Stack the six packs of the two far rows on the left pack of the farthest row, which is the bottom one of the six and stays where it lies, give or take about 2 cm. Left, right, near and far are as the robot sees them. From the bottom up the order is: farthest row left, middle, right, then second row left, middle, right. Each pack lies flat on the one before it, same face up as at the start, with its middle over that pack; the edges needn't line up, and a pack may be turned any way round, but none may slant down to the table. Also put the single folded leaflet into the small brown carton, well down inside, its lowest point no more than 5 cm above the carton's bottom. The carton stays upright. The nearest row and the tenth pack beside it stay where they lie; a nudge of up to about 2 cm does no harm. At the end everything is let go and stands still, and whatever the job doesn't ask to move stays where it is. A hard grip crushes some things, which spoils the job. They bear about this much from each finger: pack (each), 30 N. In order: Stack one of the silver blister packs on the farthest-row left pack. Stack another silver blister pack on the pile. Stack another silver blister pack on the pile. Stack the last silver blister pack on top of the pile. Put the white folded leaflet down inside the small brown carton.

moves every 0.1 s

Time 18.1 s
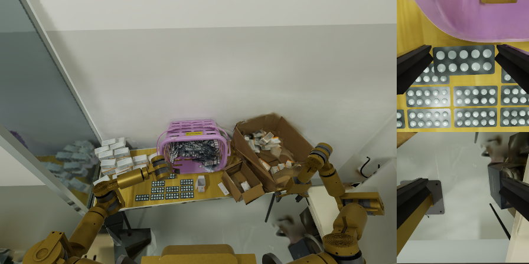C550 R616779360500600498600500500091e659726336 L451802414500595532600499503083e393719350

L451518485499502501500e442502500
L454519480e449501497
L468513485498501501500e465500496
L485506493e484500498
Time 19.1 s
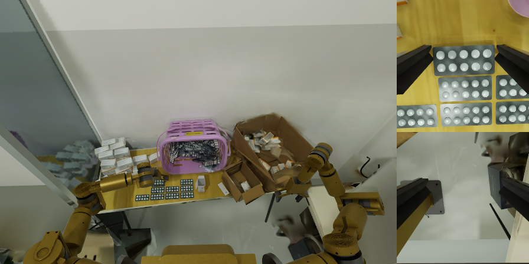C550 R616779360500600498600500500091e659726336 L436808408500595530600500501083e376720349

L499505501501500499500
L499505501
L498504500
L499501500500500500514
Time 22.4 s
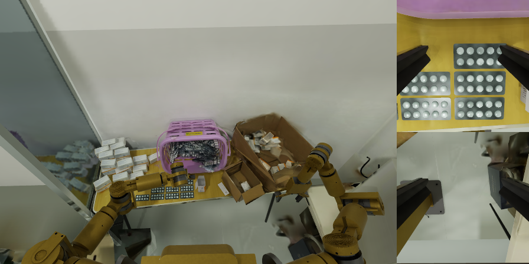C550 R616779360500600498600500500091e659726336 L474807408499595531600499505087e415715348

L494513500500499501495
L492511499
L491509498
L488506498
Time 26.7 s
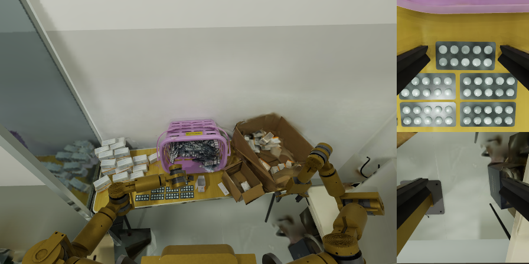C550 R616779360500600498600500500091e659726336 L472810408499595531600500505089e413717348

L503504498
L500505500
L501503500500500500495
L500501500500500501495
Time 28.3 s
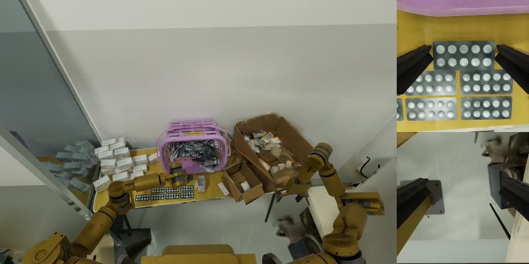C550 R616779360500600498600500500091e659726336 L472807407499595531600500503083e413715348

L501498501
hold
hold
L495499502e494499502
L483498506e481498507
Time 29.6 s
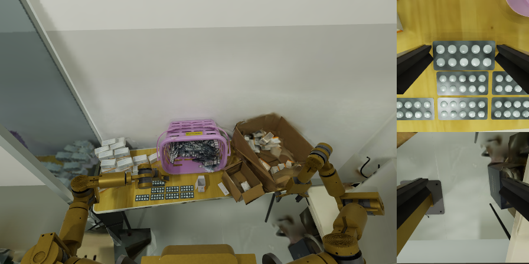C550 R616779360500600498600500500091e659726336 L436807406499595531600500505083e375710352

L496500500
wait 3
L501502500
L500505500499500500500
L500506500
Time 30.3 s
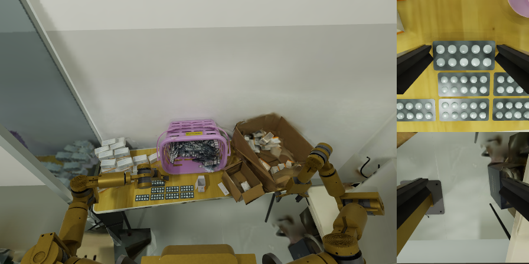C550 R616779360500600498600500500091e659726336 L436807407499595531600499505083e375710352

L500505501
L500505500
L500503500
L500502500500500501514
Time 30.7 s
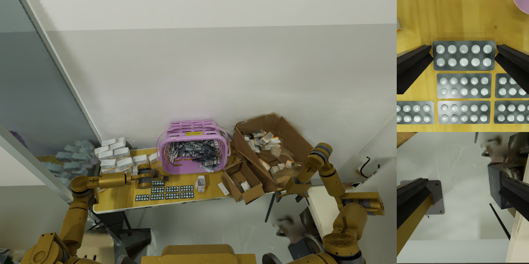C550 R616779360500600498600500500091e659726336 L436809407499595530600500505083e375711352

L500501500500500501508
L501500499500500500507
hold
hold
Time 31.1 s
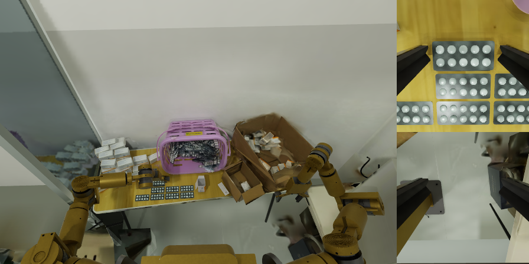C550 R616779360500600498600500500091e659726336 L436809407499595530600500505089e376710352

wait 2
L500494500
L499488500
L499487500
L500493500
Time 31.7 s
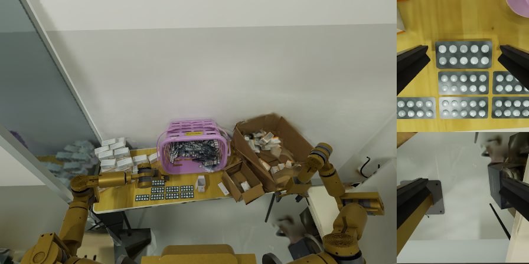C550 R616779360500600498600500500091e659726336 L436806406499595530600500505089e375709353

L500498500
hold
hold
L498501497498500500500e501498501
L494504489492500501500e504495502
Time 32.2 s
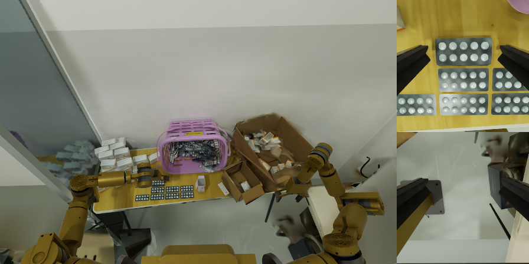C550 R616779360500600498600500500091e659726336 L435806404499596527600500504089e375708353

L491506481487499501500e507492503
L494503477485498500500e507490503
L499499478486499499500e508490503
L503497486491500498500e505493502
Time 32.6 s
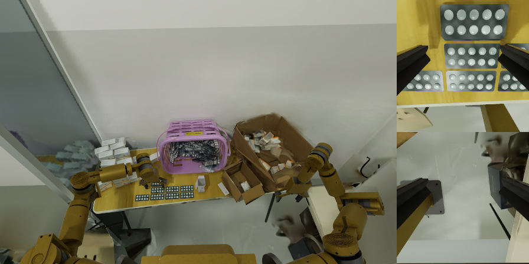C550 R616779360500600498600500500091e659726336 L434808395499600507600500505089e377705354

L502498495496500499500e502497501
hold
hold
hold
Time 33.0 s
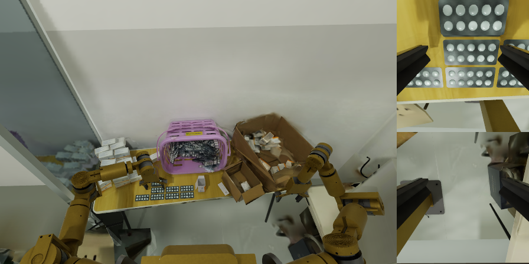C550 R616779360500600498600500500091e659726336 L434807394500600505600500505089e378705354

hold
L501506500500500500495
L501512499501500499495
L500512498501500500495
L495510498
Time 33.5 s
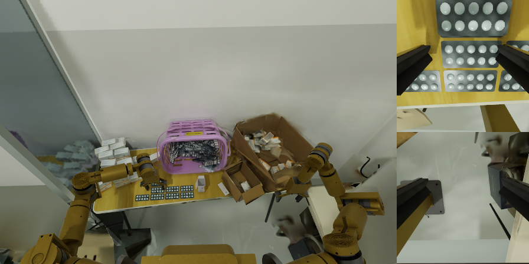C550 R616779360500600498600500500091e659726336 L434810394500600506600500505085e378706354

L491508499
L488505499
L487502500
L487501501
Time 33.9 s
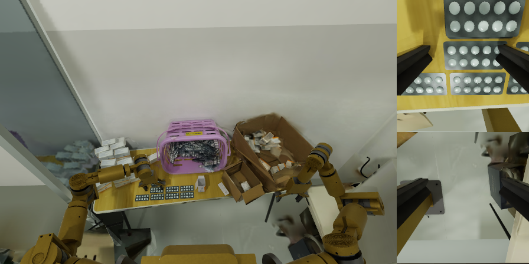C550 R616779360500600498600500500091e659726336 L431812395500600506600499505085e375707353

L489501500
L496496499499500500506
L502490499499500500506
L503492500500500500505
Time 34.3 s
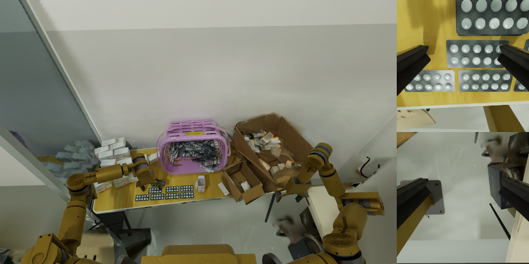C550 R616779360500600498600500500091e659726336 L428810394500600505600500505089e373706353

L504496501
L505499501
L505499501
L505499500
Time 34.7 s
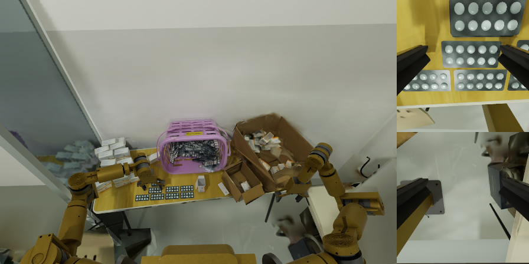C550 R616779360500600498600500500091e659726336 L430810394500600505600500504089e375706353

L504499500
L504500500
L503500500
L503499500
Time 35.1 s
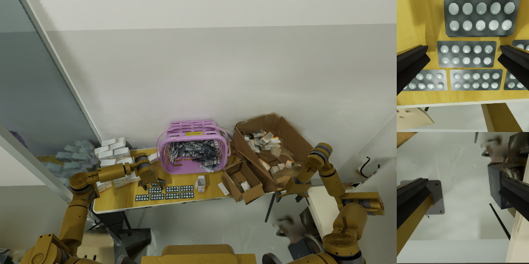C550 R616779360500600498600500500091e659726336 L432809394500600505600500504089e376706354

L502499500
L501501500
L501502500
L501503500
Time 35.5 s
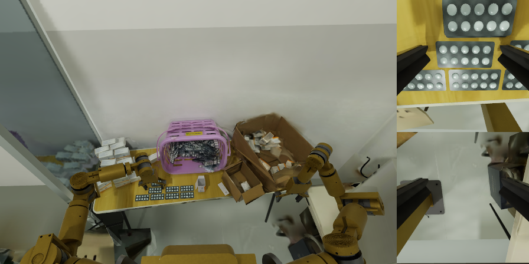C550 R616779360500600498600500500091e659726336 L432809394500600505600500504089e376706354

L501503500
L500502500
L500503500
L501503501
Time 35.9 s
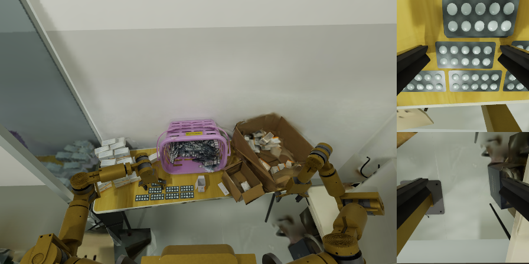C550 R616779360500600498600500500091e659726336 L432810395500600505600500505089e377706354

L501503500
L500503500
hold
hold
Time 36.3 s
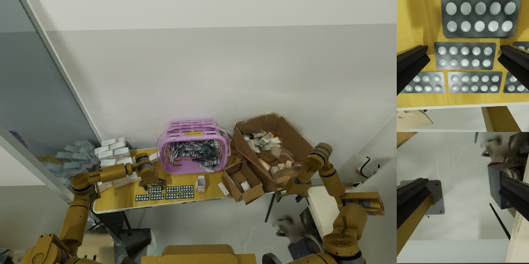C550 R616779360500600498600500500091e659726336 L432811395500600505600500505089e377706354

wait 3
L501501498
L502502495500502499500
L501504497
L499506500
L499504501500499501495
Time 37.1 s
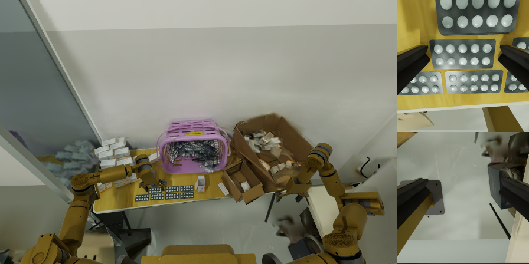C550 R616779360500600498600500500091e659726336 L433813394500600505600499503089e376707353

L500501500500499501495
L501500500500500500495
L500500500500500499492
L500500500500500500495
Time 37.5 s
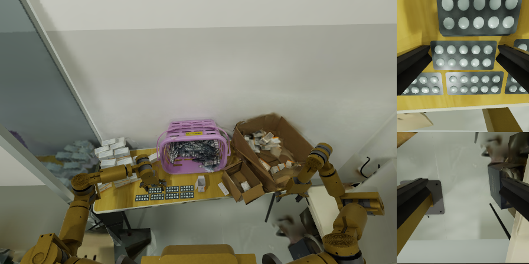C550 R616779360500600498600500500091e659726336 L433812394500600505600500504084e377707353

L499500500500500500492
L500500500500501500492
L500500500500500500495
L501500500500500500506
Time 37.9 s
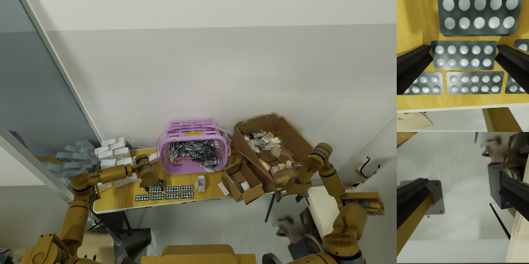C550 R616779360500600498600500500091e659726336 L433812394500600505600500504083e377707353

L500495499
L500489499
L500486499
L500484501
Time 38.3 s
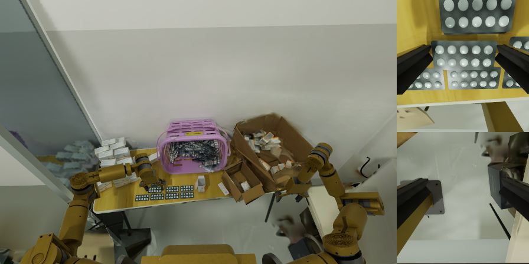C550 R616779360500600498600500500091e659726336 L433809393500600505600500503083e376706354

L500484501
L500490501
L501496501
hold
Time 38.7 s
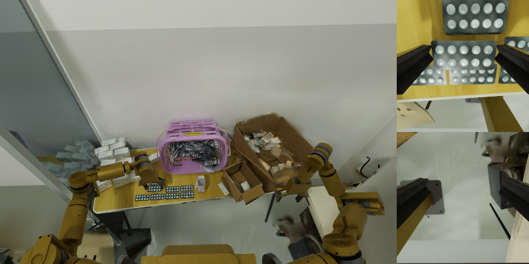C550 R616779360500600498600500500091e659726336 L433806394500600505600500503083e376704354

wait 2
L501501502e504498501
L504504509499500500500e514494503
L506505519498500501500e525489504
L508502528e532486504
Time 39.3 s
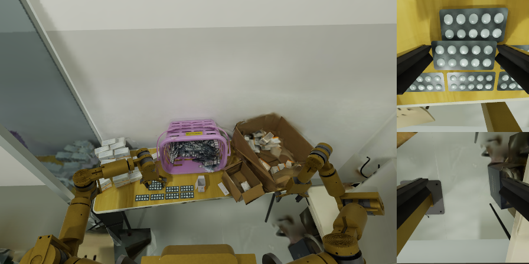C550 R616779360500600498600500500091e659726336 L434807398500600502600500503083e381701355

L510497530502499500500e529487503
L507496523503498500500e518491501
L502497511e508496500
L501499502
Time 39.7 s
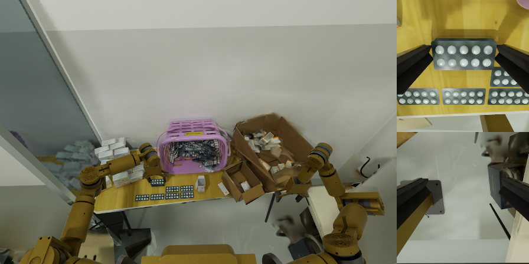C550 R616779360500600498600500500091e659726336 L436806405500600505600500505083e388698356

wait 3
L500502500
L499505500
L499506499
L499505499
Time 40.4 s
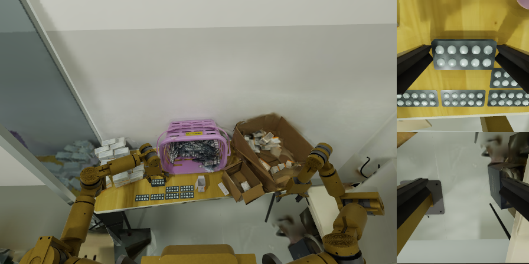C550 R616779360500600498600500500091e659726336 L436807406500600505600500505083e389698356

L500504499
L500504499500501500500
L499503500
L499502500499500500514
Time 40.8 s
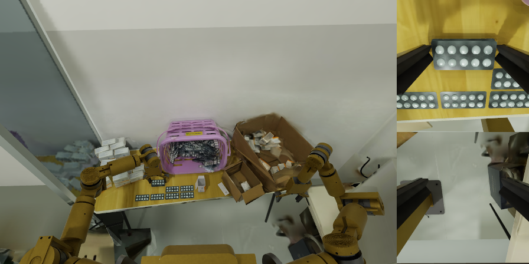C550 R616779360500600498600500500091e659726336 L436809406500600505600500504083e389699356

L500501500499500500508
L500500500500500500506
hold
hold
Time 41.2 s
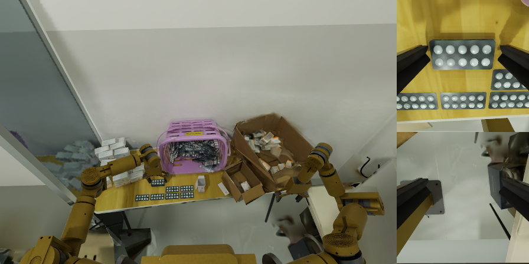C550 R616779360500600498600500500091e659726336 L436809406500600505600500504089e389699356

hold
hold
L500494499
L499488498
L499491500
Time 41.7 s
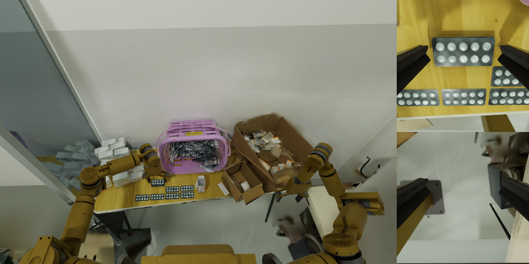C550 R616779360500600498600500500091e659726336 L436807405500600505600500504089e388698356

L500496501
hold
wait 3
L521501489e514501500
L559503468500500501500e541502497
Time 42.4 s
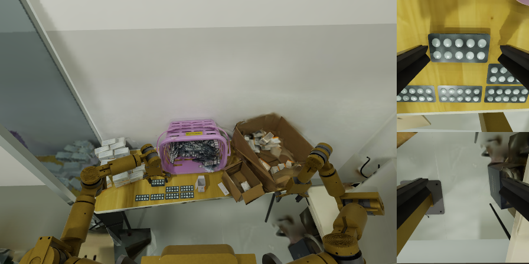C550 R616779360500600498600500500091e659726336 L442806402499600505600500506089e391698356

L569503461e549502495
L540502476e529501496
L511501492
hold
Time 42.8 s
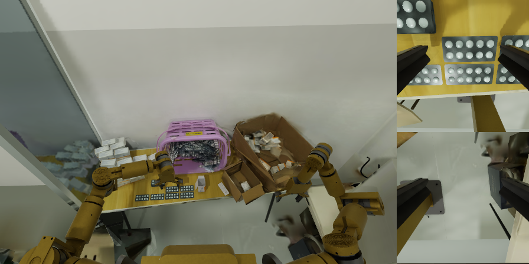C550 R616779360500600498600500500091e659726336 L457807394500600505600500504089e402698355

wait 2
L500506502500499500495
L501511504499499500495
L501512503499499501495
L498510500
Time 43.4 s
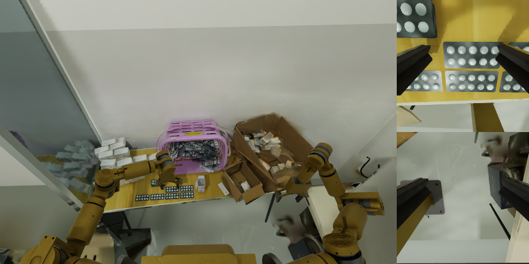C550 R616779360500600498600500500091e659726336 L456810396499600504600501506085e403700354

L493509497
L488505498
L486502499
L486501500
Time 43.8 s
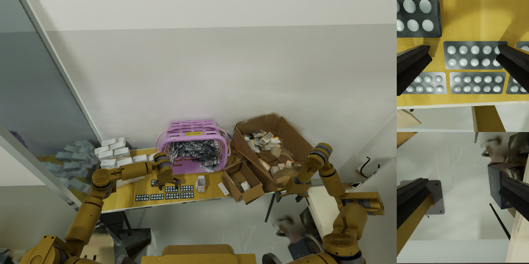C550 R616779360500600498600500500091e659726336 L453812395500600505600500505085e400701355

L489501500
L495495501500500500505
L500489501500500500505
L502492501
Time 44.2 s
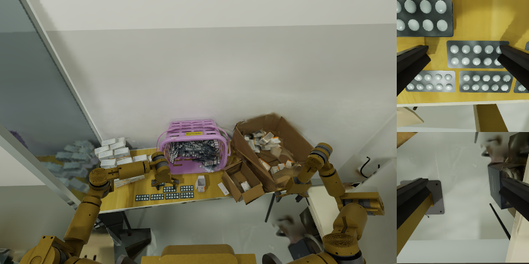C550 R616779360500600498600500500091e659726336 L450810395499600504600501506088e397700355

L504496501
L505498501
L506499500
L506499500
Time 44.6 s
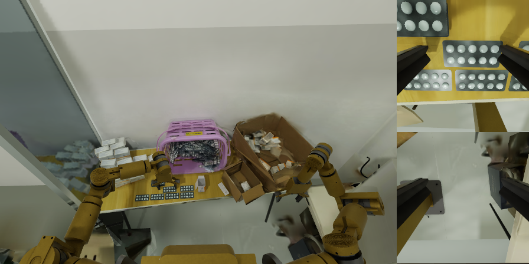C550 R616779360500600498600500500091e659726336 L452810395499600504600501506089e399699355

L505499500
L505499500
L504499500
L504499500
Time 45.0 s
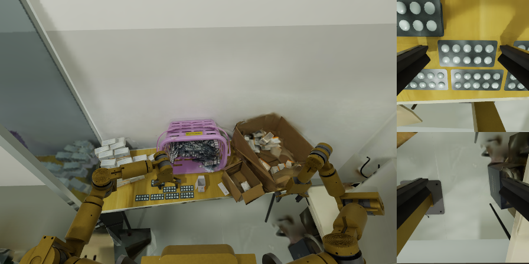C550 R616779360500600498600500500091e659726336 L454809395499600504600501506089e401699355

L503500500
L502501500
L501502500
L501502500
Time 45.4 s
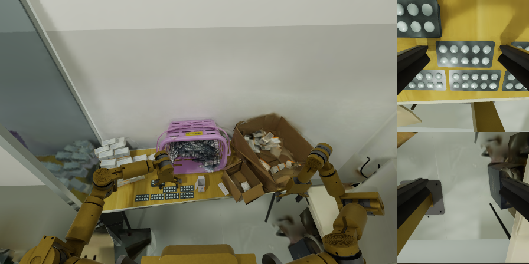C550 R616779360500600498600500500091e659726336 L455809396499600504600501506089e401699355

L500502500
L500503500
L501503500
L500503500
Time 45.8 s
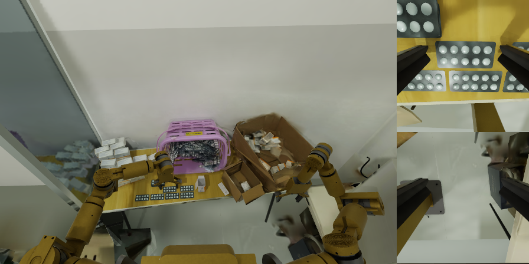C550 R616779360500600498600500500091e659726336 L454810396499600504600501506089e402700355

L500502500
L500502500
L500503500
L500502499
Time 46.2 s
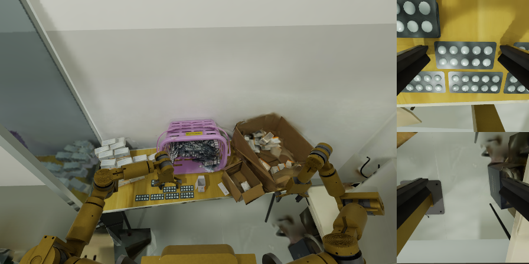C550 R616779360500600498600500500091e659726336 L454811396499600504600501506089e402700355

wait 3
L501501499
L502502498501501499500
L502504499
L500505500
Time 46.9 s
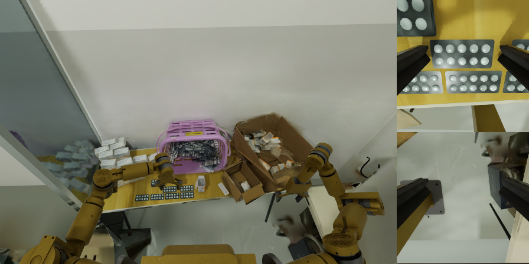C550 R616779360500600498600500500091e659726336 L455812395500600505600500505089e401701355

L500503500500500500495
L500501500500501500495
L500500500500501500495
L500500499499500500492
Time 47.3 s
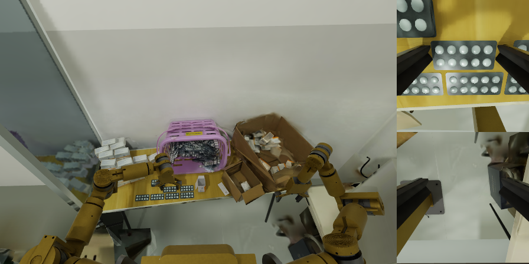C550 R616779360500600498600500500091e659726336 L455812395500600505600500504084e401701355

L500500499499500500492
L500500500500500500492
L500500500500500500495
L500500500500500500495
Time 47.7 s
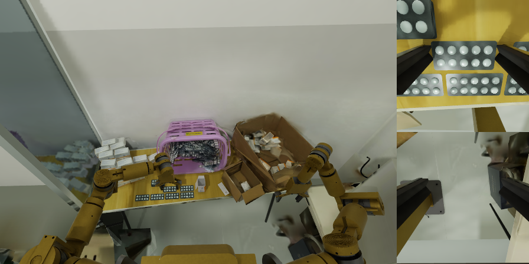C550 R616779360500600498600500500091e659726336 L455812396500600505600500504083e401701355

L500494499500500500506
L499488499
L500485500
L500485501
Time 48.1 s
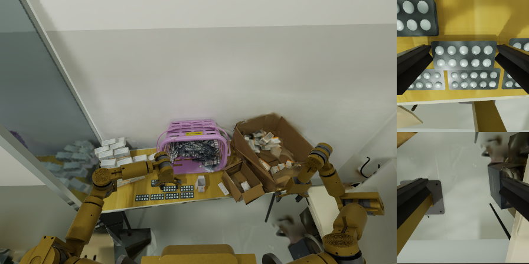C550 R616779360500600498600500500091e659726336 L455809395500600505600500504083e401699355

L500485501
L500485501
L500491501
L500497501
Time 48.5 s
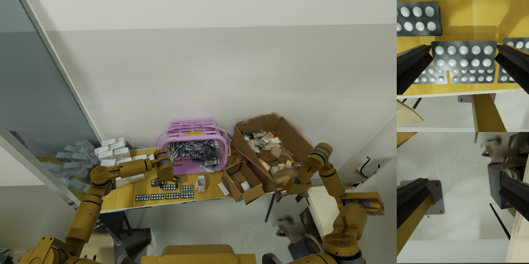C550 R616779360500600498600500500091e659726336 L455804395500600505600500504083e399697355

hold
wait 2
L482501512e488501501
L445505533e467503503
L434506537e461503502
